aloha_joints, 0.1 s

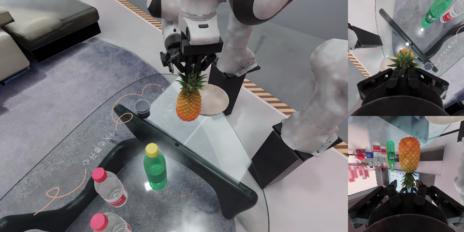R joints -27 -1 15 -160 92 92 -25, 379 -77 232, 27 96 -3, -96 27 0, 58. L joints 21 -23 -48 -137 -20 119 -135, 390 18 275, 0 0 -100, 97 -26 0, 11. Camera 624 417 666, -24 -56 -79, -92 40 0
[0.360, -0.405, -0.836, -2.388, -0.345, 2.081, -2.356, 0.14, -0.477, -0.017, 0.262, -2.800, 1.613, 1.614, -0.431, 0.68]

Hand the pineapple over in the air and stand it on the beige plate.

[0.324, -0.443, -0.835, -2.417, -0.373, 2.078, -2.367, 0.00, -0.543, 0.021, 0.190, -2.718, 1.484, 1.540, -0.383, 0.68]
